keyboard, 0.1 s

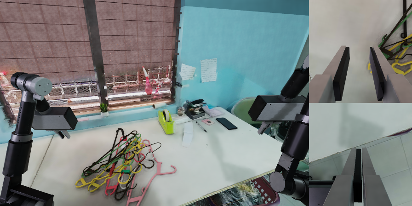R 424 339 482, 0 96 26, 100 0 1, 0. L -382 395 517, 0 94 35, 100 0 1, 18. Base. Head 0 24. Camera 621, 0 41 91, 100 -1 0

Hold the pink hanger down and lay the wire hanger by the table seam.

L> x1 B 2 -1 -0.1
